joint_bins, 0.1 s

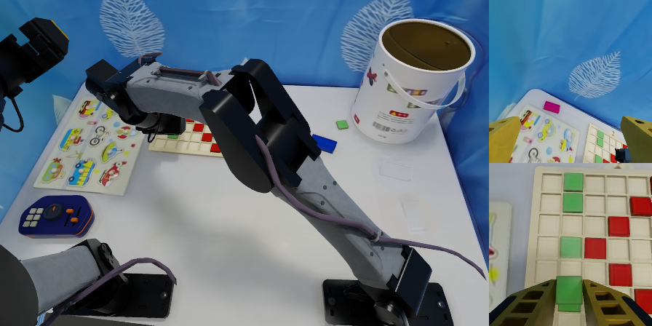R joints 57 146 127 -54 30 55, 373 189 37, 56 -5 -83, -6 -100 2, 23. L joints 34 65 44 2 28 -17, 350 374 254, 95 9 -29, 20 -89 41, 94. Camera -79 -21 555, 55 5 -84, 4 -100 -4

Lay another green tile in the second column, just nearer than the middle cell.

128 130 129 127 128 129 46 128 128 128 128 128 128 255
